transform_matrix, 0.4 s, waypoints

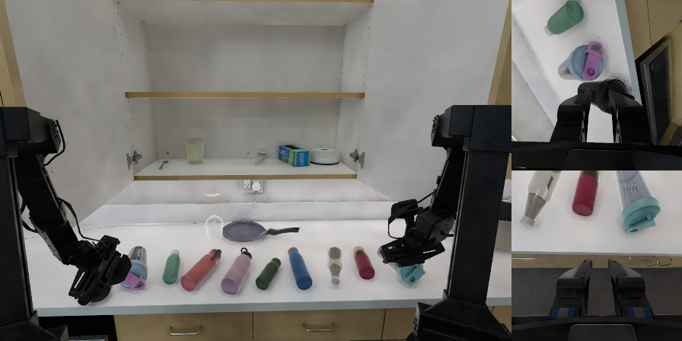R 371 -454 172, 66 -17 -73, -4 -98 19, 20. L 387 366 163, 66 -4 -75, -71 31 -64, 22. Camera -286 13 627, 96 -7 -25, -7 -100 0
right matrix: 0.749 -0.036 0.662 0.371 0.102 -0.980 -0.170 -0.454 0.655 0.195 -0.730 0.172; gripper: 0.020
left matrix: -0.261 -0.706 0.659 0.387 -0.949 0.312 -0.042 0.366 -0.176 -0.636 -0.751 0.163; gripper: 0.022

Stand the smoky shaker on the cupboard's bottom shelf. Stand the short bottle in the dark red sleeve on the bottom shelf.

right matrix: 0.848 -0.080 0.524 0.426 0.050 -0.972 -0.229 -0.452 0.528 0.221 -0.820 0.150; gripper: 0.022
left matrix: -0.369 -0.695 0.617 0.440 -0.864 0.502 0.049 0.366 -0.344 -0.514 -0.786 0.160
